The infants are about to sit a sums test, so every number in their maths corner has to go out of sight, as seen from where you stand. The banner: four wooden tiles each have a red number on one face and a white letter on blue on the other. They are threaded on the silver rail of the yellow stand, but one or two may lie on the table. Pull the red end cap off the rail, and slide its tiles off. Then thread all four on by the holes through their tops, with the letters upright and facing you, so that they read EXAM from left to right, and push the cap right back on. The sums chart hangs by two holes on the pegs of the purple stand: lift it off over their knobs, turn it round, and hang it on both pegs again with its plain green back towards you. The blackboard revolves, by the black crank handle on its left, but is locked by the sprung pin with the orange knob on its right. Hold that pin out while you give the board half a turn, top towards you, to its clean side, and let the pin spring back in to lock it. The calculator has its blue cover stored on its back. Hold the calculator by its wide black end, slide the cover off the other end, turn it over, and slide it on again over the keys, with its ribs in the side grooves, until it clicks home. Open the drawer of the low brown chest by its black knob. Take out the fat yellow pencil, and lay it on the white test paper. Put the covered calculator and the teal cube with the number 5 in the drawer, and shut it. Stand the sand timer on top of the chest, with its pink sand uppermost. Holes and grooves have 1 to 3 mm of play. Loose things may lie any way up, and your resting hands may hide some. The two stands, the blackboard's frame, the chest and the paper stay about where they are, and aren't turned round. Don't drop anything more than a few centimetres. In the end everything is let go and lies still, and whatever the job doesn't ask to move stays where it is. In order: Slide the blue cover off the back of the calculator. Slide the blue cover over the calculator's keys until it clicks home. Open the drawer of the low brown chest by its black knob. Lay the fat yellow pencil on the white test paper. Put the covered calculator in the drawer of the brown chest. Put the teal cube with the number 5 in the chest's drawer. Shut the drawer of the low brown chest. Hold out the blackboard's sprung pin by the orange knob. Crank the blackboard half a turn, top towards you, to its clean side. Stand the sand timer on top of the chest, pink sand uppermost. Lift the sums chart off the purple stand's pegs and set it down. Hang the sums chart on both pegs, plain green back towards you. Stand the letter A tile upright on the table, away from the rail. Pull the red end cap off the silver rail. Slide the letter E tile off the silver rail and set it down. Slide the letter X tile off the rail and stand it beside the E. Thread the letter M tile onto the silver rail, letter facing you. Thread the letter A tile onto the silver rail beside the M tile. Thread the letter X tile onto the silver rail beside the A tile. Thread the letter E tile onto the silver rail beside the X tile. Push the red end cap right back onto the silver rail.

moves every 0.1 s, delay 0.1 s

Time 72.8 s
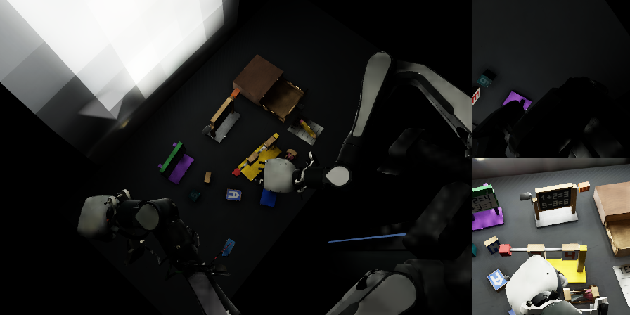C574 R530743299491594466404500526061 L425704271499598520400500492058

R483499481
R489505487
R495511492
R498514496
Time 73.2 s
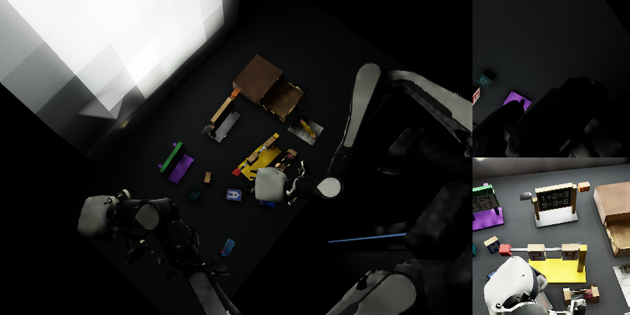C574 R526743294490594466404499527061 L425704271499598520400500492058

R501515498
R500512499
R499509498
R499508498
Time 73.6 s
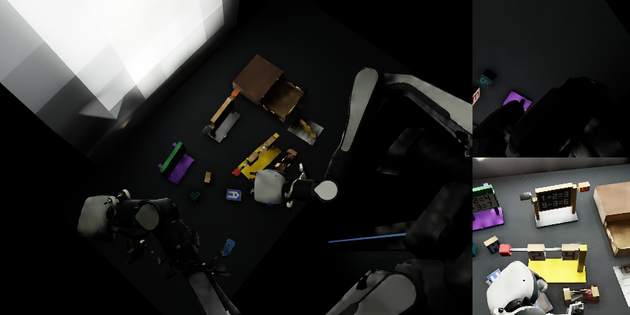C574 R526748294490594467404500528061 L425704271499598520400500492058

R500508498
R500508498
R500507498
R500505499
